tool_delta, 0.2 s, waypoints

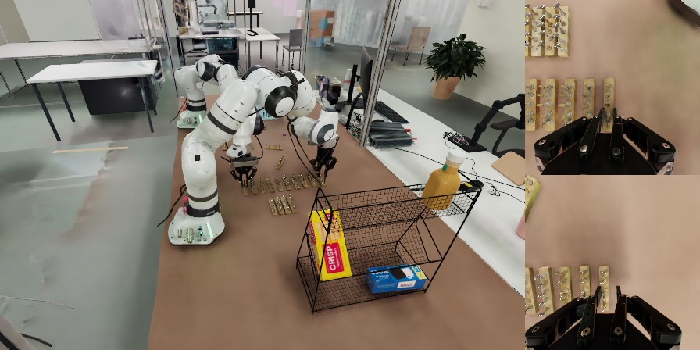R 312 830 1216, 3 100 1, 98 -3 19, 35. L -88 850 1151, 3 98 -17, -98 0 -19, 22. Camera 865, 0 57 82, 100 0 0

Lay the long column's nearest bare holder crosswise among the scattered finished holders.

R496488463504499500501 L499500494500499500478
